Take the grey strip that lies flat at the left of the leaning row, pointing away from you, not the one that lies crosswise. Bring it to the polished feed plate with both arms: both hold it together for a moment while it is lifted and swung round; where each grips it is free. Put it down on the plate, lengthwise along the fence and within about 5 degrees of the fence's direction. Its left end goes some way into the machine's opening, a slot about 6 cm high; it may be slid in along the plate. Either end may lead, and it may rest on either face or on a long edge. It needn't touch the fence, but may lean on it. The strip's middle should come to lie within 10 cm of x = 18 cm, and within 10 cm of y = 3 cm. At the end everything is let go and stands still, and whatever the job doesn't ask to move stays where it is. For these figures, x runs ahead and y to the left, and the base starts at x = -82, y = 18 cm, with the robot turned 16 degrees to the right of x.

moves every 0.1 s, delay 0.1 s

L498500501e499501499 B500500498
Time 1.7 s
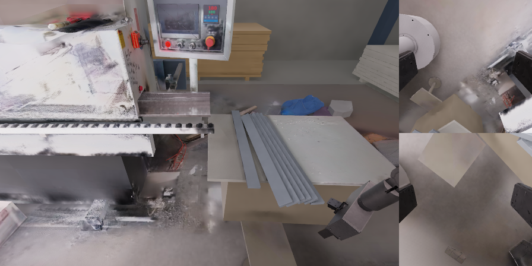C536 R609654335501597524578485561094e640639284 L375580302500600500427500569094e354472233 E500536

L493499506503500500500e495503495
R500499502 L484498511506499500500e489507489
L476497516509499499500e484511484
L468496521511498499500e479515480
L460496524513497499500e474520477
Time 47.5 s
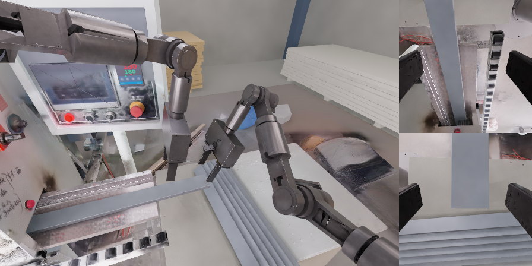C535 R505632373458590486469501595082e555595317 L477605352480598495525500403081e432505313 E500536

hold
hold
hold
hold
hold
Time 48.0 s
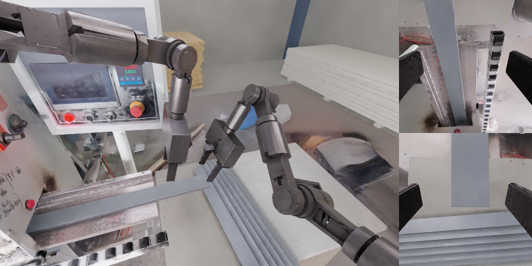C535 R505632373458590486469501595082e555595317 L477606352480598495525500403081e432505313 E500536

hold
hold
hold
hold
hold
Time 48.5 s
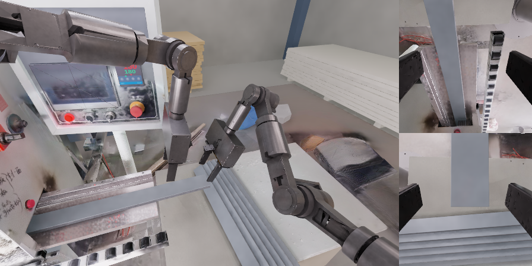C535 R505632373458590486469501595082e555595317 L477606352480598495525500403081e432505313 E500536

hold
hold
hold
hold
hold
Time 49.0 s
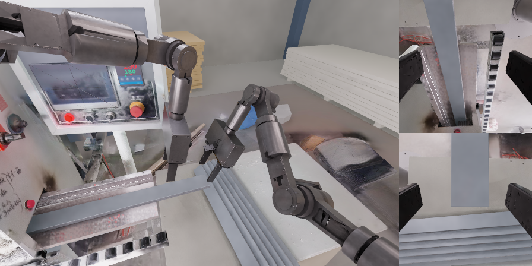C535 R506632373458590486469501595082e555595317 L477606352480598495525500403081e432505313 E500536

done
